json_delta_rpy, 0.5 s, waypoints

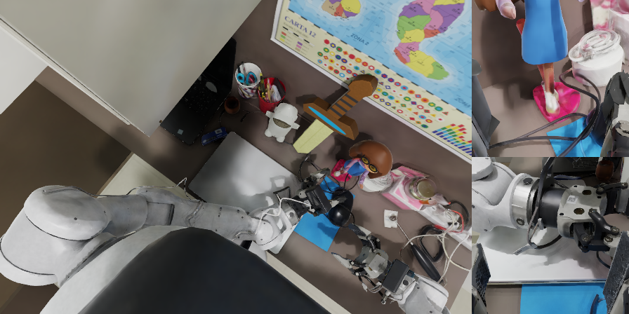R 304 -246 170, 3 100 3, 100 -3 0, 87. L 429 -162 127, 92 -39 4, -38 -91 -13, 83. Camera 202 30 856, 16 12 -98, 59 -81 0

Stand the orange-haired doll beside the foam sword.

{"right": {"position": {"x": 0.0, "y": 0.3, "z": 0.1}, "rotation": {"roll": 0.1, "pitch": 0.0, "yaw": 0.0}}, "left": {"position": {"x": -11.9, "y": 7.1, "z": -2.1}, "rotation": {"roll": -0.5, "pitch": 1.2, "yaw": -0.2}, "grip": 0.70}}
